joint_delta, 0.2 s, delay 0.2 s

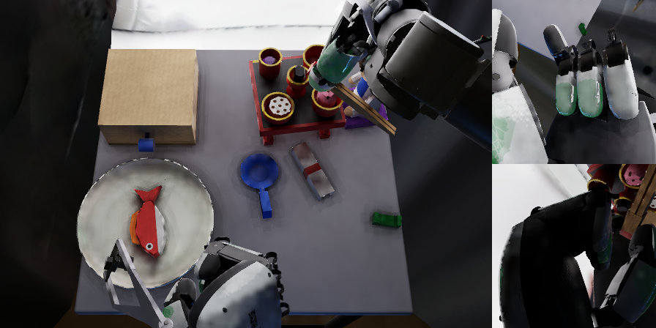R joints 3 -70 67 -49 -64 19, 519 -100 177, 20 83 -53, -89 37 25, 15, tips 37 90 72, 38 50 77, 11 74 12, 24 73 -4, 37 72 -19. L joints 29 -65 8 95 50 26, 261 40 130, 14 5 -99, 42 -91 1, 35, tips 50 -104 60, 49 -44 64, 29 -76 1, 46 -71 -7, 57 -73 -27. Camera 149 0 702, 41 0 -91, 0 -100 0

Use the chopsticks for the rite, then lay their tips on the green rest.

R476499494520350584485t500500500i500500500m500500500l500500500 L500500500500500500506t500501500i500499500
